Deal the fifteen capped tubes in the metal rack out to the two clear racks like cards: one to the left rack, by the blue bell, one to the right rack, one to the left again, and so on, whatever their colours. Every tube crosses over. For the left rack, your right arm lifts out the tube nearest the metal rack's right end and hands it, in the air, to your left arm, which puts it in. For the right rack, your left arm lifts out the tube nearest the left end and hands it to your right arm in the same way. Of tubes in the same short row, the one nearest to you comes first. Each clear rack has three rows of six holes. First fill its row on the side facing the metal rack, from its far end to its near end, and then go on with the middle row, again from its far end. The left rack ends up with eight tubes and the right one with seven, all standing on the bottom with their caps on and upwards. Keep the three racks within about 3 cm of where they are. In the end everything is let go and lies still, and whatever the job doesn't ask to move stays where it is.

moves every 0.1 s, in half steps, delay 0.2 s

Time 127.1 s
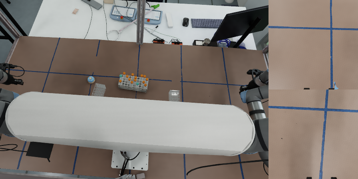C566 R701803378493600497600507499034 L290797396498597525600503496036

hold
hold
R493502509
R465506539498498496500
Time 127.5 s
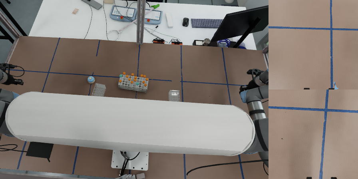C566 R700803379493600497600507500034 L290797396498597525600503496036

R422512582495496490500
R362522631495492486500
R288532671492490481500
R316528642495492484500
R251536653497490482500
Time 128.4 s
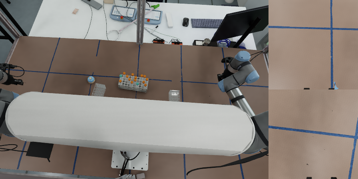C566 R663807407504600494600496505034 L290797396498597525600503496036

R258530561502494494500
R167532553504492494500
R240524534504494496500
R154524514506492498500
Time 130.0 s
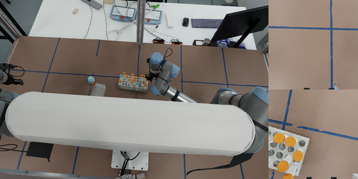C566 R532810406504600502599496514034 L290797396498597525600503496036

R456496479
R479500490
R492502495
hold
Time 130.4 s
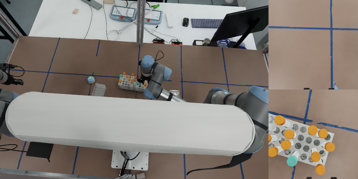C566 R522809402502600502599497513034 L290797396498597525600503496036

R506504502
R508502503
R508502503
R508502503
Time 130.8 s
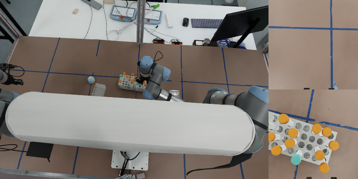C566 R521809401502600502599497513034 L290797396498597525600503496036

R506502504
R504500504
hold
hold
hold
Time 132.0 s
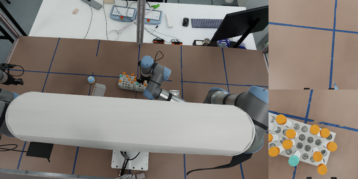C566 R522810402502600502599497513034 L290797396498597525599498515036

R504526506 L500500500503342460500
R504522504 L500502500502378468500
R504522502 L498502500502380470500
R502520502 L498502500502384470500
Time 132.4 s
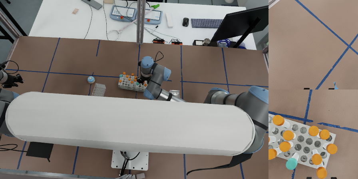C566 R523812403502600502599497513034 L290797396498597525569483570036

R502518502 L498502500502398474500
R502518502 L498500500502398474500
R502518502 L500500500502402474500
R502518500 L500500500502404474500
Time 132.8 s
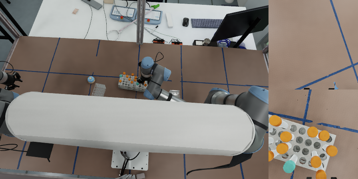C566 R523814404502600502599497513034 L290797396498597525529477593036

R502516500 L500502500500422480500
R502514498 L500502500501436484500
R502514498 L498502500499452488500
R500514498 L498502500499462490500
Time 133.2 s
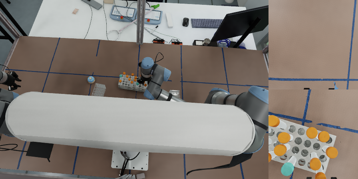C566 R523816404502600502599497513034 L290797396499597525491475596036

R500514498 L498502500499468492500
R500512498 L498502500499472492500
R500512498 L498502500500474494500
R500512498 L500500500500476494500
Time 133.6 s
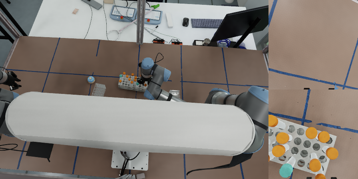C566 R523818404502600502599497513034 L290797396499597525475476594036

R500512498 L500500500502478494500
R500512496 L500500500502480494500
R500510496 L500500500502480494500
R500510496 L498502500500480494500
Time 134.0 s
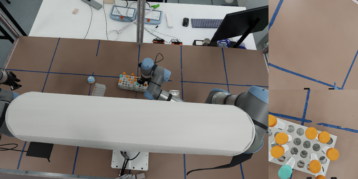C566 R523819404502600502599497513034 L290797396499597525465476591036

R500510498 L498502498500480496500
R500510498 L498502498500478496500
R500512498 L498502498500478496500
R500510498 L498502500500482496500
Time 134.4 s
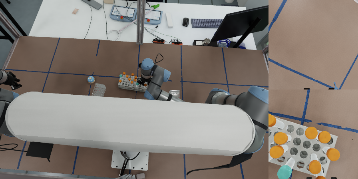C566 R523820404502600502599497513034 L290797396499597525457477587036

R500508496 L500502500500486496500
R500506496 L500502500500492498500
R500504496
R500504496
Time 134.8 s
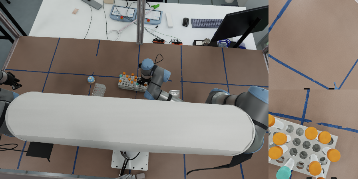C566 R523820404502600502599497513034 L290797396499597525451478584036

R500504498
hold
hold
hold
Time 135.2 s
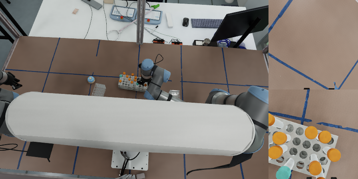C566 R523821404502600502599497513034 L290797396499597525450478584036

hold
hold
R500498500500500500466
R500498500500500500466
R500496502500500500466
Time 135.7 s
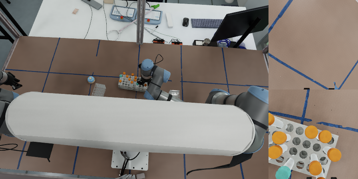C566 R523821404502600502599497513034 L290798396499597525450478584036

R500492504
R503482508500500500475
R503472512500500500480
R503460512500500502480
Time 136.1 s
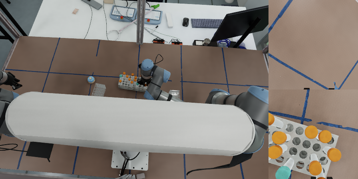C566 R523821404503600502599497513021 L290798396498597525450478584036

R501452510500502502480
R500448506498508504490
R500448506498514504490
R500446504498520504490
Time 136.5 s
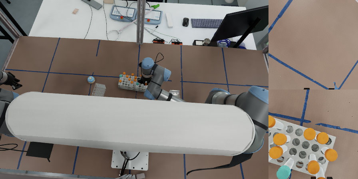C566 R524817405502600501599497513021 L290798396498597525450478584036

R500446504498524504490
R500446504498526504490
R500446504498528504490
R500446504500528502490
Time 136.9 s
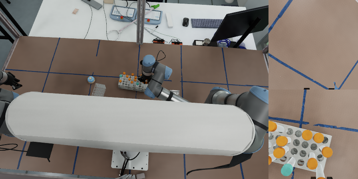C566 R524811405501600500600499504021 L290798396498597525450478584036

R498446504500528502490
R498446502500528502490
R498446502500528502490
R498446502500528500490
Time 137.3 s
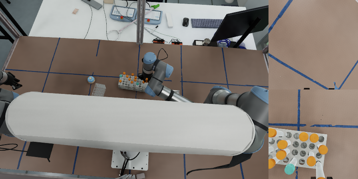C566 R524805405500600500600500493021 L290798396498597525450478584036

R498446502500528500490
R498446502500528500490
R498446502500528500490
R498446502502528500490
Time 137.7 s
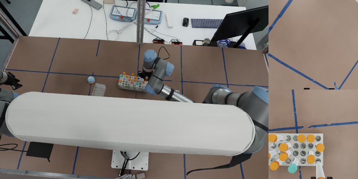C566 R524800405500600500598500481021 L290798396498597525450478584036

R500446502502528502490
R500458502502520502490
R500470502500514502490
R498480502500508500490
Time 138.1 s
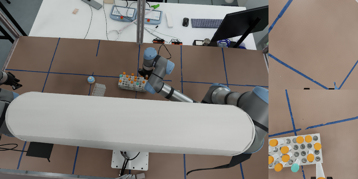C566 R524794405500600500595500470021 L290798396498597525450478584036

R498488502
R498490502
R498492502
R500494502
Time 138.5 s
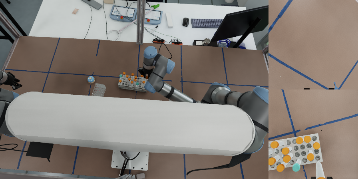C566 R524792405500600500594500467021 L290798396498597525450478584036

R500496502
hold
hold
hold
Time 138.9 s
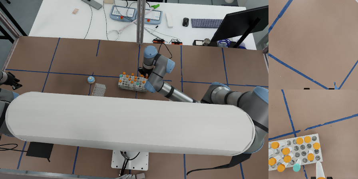C566 R524791406500600500594500466021 L290798396498597525450478584036

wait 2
R494496502500504500490
R479478512500516500490
R456452525500534500490
R431422539500554500490
R409392549500572500490
R396368552500584500490
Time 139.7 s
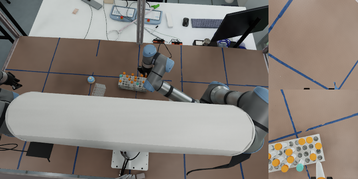C566 R521788407500600500591500459021 L290798396498597525450478584036

R391352548500590500490
R397350542500588500490
R410362533500578500490
R432390523500560500490
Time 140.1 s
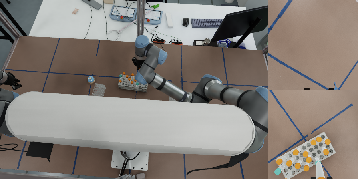C566 R508772414500600500571500430021 L290798396498597525450478584036

R455426513500540500490
R475456508500524500490
R488478505500512500490
R494490502500506500490
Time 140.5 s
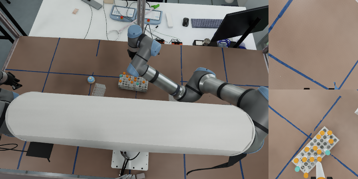C566 R500759416500600501553501415021 L290798396498597525450478584036

R498496502
hold
hold
hold
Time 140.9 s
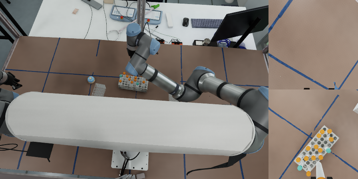C566 R500758416500600501551501414020 L290798396498597525450478584036

hold
L507498510
L533496540504502502500
L575492585508506503500
L631488636514510503500
L701486683522514500500
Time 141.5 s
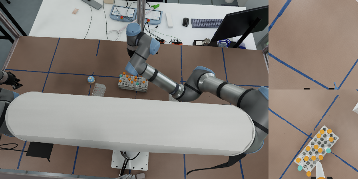C566 R500758417500600501551501414020 L292797398498597525450477584036

L676488653518512499500
L740488670524514494500
L688492622518510495500
L765490640523514486500
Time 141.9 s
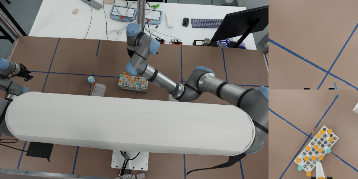C566 R500758417500600501551501414020 L312796418499594533455470584036

L710492602517510489500
L803488613522514478500
L741490582517510481500
L837484581522512468500
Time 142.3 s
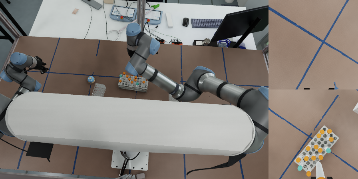C566 R500758417500600501551501414020 L340795433505591541457465584036

L767486554516510475500
L703490535510508479500
L783480523512508467500
L722484513508506473500
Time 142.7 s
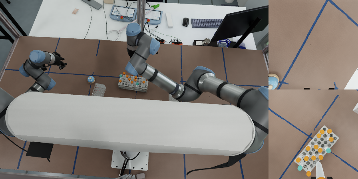C566 R500758417500600501551501414020 L374793442517587547458463583036

L835468495511508457500
L768472488507508465500
L704478486506506471500
L770460459503506460500
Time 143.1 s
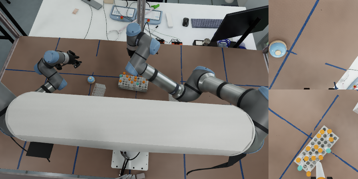C566 R500758417500600501551501414020 L406791444529582550455466583036

L710468464502504468500
L797444429500506450500
L736454438499504460500
L788434406494506448500
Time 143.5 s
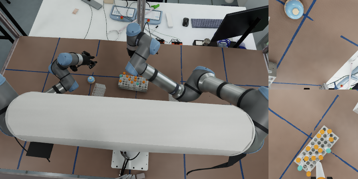C566 R500758417500600501551501414020 L434787440542576550453471583036

L717446423495504460500
L747428399490504451500
L683444422493504462500
L695432405489504459500
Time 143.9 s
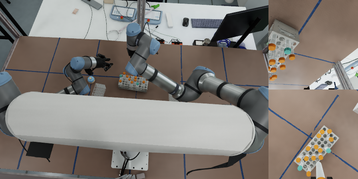C566 R500758417500600501551501414020 L465780431557567548450482585036

L681430404489504459500
L652438416489502465500
L608454438492502475500
L565470461495500484500
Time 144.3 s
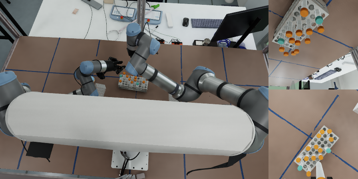C566 R500758417500600501551501414020 L488773420568558544449494586036

L535484479495500492500
L517492489
L510496493
L504498496
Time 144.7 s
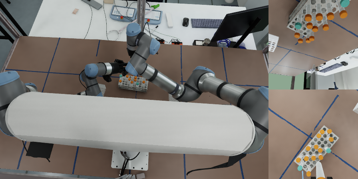C566 R500758417500600501551501414020 L495769415572555543449500586036

L502500498
hold
hold
hold
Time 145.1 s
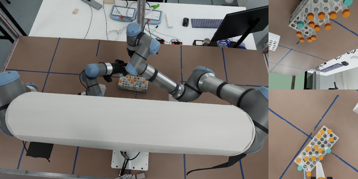C566 R500758417500600501551501414020 L496769415572555542449500586036

L508492501
L514482503
L522474504502500500500
L527466506
L529462508
L531462510
L525468508504500500500
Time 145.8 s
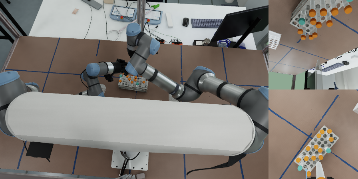C566 R500758417500600501551501414020 L499766415572555542449500586036

L517476507
L510484505
L504490504
L500494504
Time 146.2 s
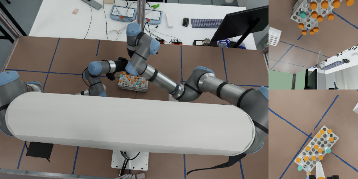C566 R500758417500600501551501414020 L502763415572554543449499586036

L500494504
L500494504
L500494504
L500494502
L500494502
L500494502
L500496502
L500496502
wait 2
R500502496
R500502496
R500502496
R500502496 L500498500500500498464
R500504496 L500498500500500500464
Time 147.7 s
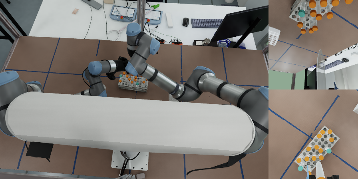C566 R500758417500600501551501414020 L502762416572554543449499586036

R500504496 L500498500500500500464
R500504496
R498504496 L504498496498502498478
R498504498 L500500500500500500485
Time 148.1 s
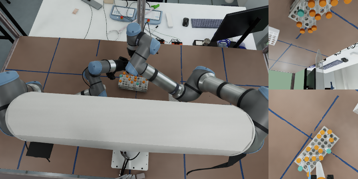C566 R500758417500600501551501414020 L502762417572554544449498586015

R496504498 L500500500500500500485
R496504498 L500500500500500500485
R496504498
R498504498 L500510500
R498504496 L498520498
R498504496 L498530498
R498504496 L496540496
R498504496 L496538496
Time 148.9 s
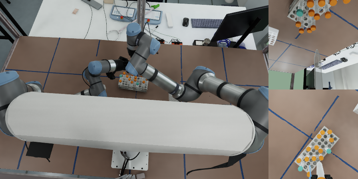C566 R500758417500600501551501414020 L502762417572554544449498586015

R496502496 L496536496
R496500496 L494534496
R496498498 L494532496
R496496498 L494530496496500504490
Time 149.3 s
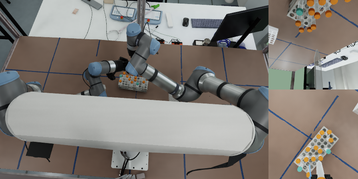C566 R500759417500600501551500414020 L502763417573552545449498586015

R496496498 L494530496496500504490
R496496498 L494528496496500504490
R496496498 L494528496496500504490
R496496498 L494528496496498506490
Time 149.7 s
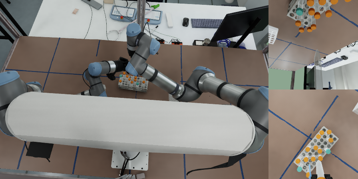C566 R500759417500600501551500414020 L502763417573552545449498586015

R496496498 L494528496496498506490
R496492500500500500516 L494528496496498506490
R498490502502500502516 L494528496494500506490
R500478504502500500516 L494528496494500504490
R502466506502500502516 L494528498494500504490
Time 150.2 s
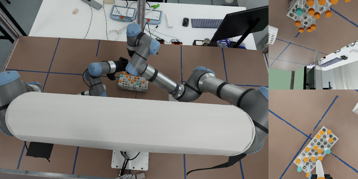C566 R500759417500600500551500414020 L502763417573552545449498586015

R502466506502500502514 L494526498
R504476506 L496516498
R502484504 L496514498
R502490502 L496512498
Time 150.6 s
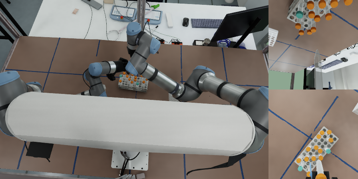C566 R501756417500600501551501414036 L502766417572553544449498586015

R500492502 L498506498
R500494502
R500494502
hold
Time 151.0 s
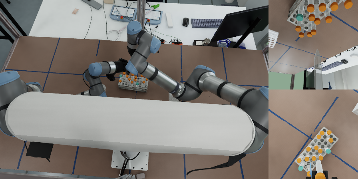C566 R501755417500600501551501414036 L501767417572554544449499586015

hold
hold
hold
hold
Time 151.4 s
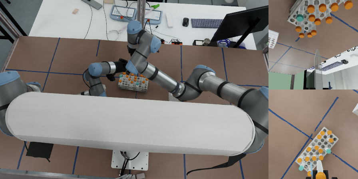C566 R501754417500600501551501414036 L501767416572555544449499586015

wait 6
L484518501500496500490
L444560500498488500490
L381616495496476502490
L310666484496462502490
L332644485496468502490
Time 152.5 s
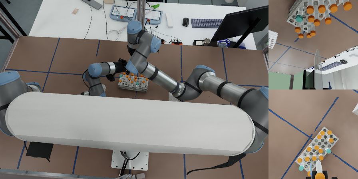C566 R501754417500600501551501414036 L498771417570554546446499584015

L283658474496460502490
L334612479498470502490
L293620468498466502490
L266612460500462502490
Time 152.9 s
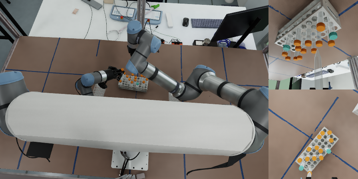C566 R501754417500600501551501414036 L475790415562556555434499575015

L309586466500470502490
L307574465502472502490
L345550472502478500490
L390534478502484500490
